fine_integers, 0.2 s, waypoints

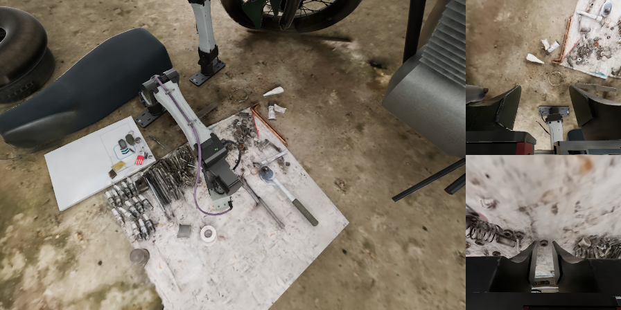R 424 -218 13, 3 -2 -100, -50 -87 0, 26. L 281 209 362, 61 4 -79, 0 -100 -5, 87. Camera 667 -390 772, -30 34 -89, 74 67 0
42437,-21767,1346,30210,-8065,599,2572,28079,20881,36151,-29279,220,-9991,8700

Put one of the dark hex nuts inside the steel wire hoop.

42737,-21845,1998,30241,-8021,728,0,28098,20919,36190,-29284,205,-10036,8700
